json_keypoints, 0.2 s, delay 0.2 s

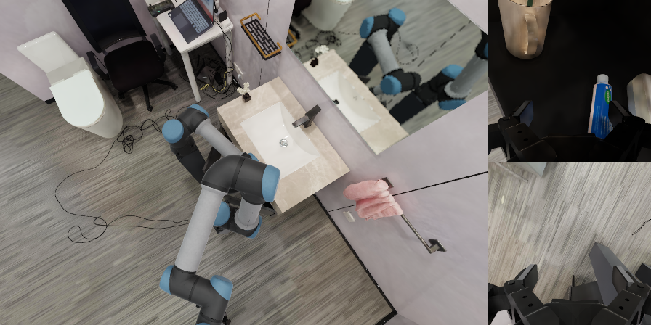R -187 -580 805, 0 -1 -100, -40 92 -1, 85. L 364 78 97, 56 49 -67, 80 -53 29, 85. Camera 62 -388 1848, 15 25 -96, 86 -51 0
{"right": {"points": [-186.7, -579.1, 924.8, -165.9, -627.9, 805.0, -207.8, -531.8, 804.5]}, "left": {"points": [296.8, 19.5, 177.6, 406.2, 50.3, 112.5, 322.3, 105.7, 82.4]}}

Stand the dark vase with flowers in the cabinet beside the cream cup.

{"right": {"points": [-187.0, -579.1, 924.6, -166.1, -627.7, 804.8, -208.0, -531.5, 804.4]}, "left": {"points": [216.5, 41.6, 290.8, 293.1, 125.4, 225.6, 191.2, 134.6, 202.1]}}
